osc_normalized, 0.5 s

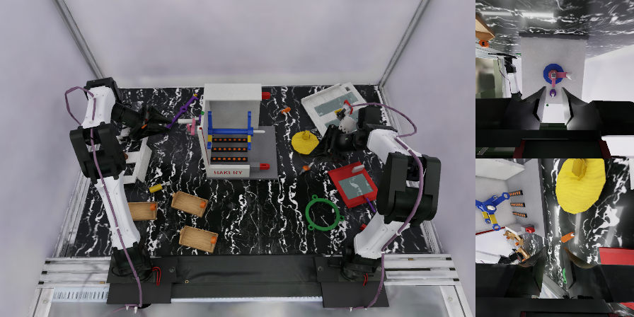R 349 -241 95, 38 59 -71, -4 -76 -65, 34. L 428 260 155, -1 -75 -66, 100 1 -3, 32. Camera -183 11 959, 52 1 -86, 0 -100 -1

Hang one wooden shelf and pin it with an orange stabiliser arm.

[0.015, -0.088, 0.012, -0.042, 0.009, 0.020, 0.22, 0.000, 0.000, 0.000, 0.000, 0.000, 0.000, 0.26]
